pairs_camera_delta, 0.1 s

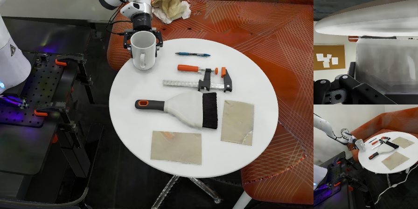R -48 -180 1194, 7 93 -35, 100 -5 4, 87. Camera 931, 0 -57 -82

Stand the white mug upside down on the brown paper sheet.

position x=-5 y=-23 z=-32 rotation rx=-0.1 ry=-0.1 rz=+0.1 grip=-41
